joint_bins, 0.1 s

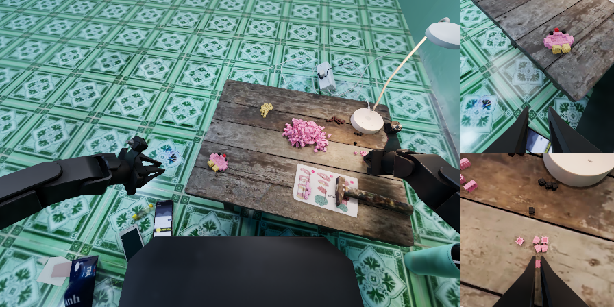R joints -3 48 26 -87 -51 -12 37, 516 -393 17, 57 3 -82, 4 -100 0, 5. L joints 20 -59 -59 97 44 -16 -14, 460 223 64, 42 -62 -67, -82 -57 0, 22. Torso joints 273. Base. Camera 217 24 570, 50 1 -87, 0 -100 0

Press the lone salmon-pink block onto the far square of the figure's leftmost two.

128 128 128 127 128 127 129 4 128 128 128 128 128 128 128 56 128 128 128 128
